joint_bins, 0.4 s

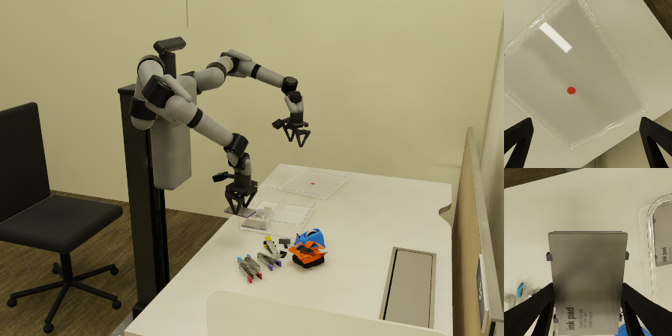R joints -79 51 -97 -94 -29 -36 -47, 341 -180 130, -9 3 -100, 21 98 1, 55. L joints -18 97 -19 -110 -16 -41 -64, 362 413 196, 0 0 -100, -71 70 0, 89. Camera 943 -1638 850, -34 88 -34, 93 36 0

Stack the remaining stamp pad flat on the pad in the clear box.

129 102 132 123 131 139 115 125 128 128 128 128 128 128 128 253
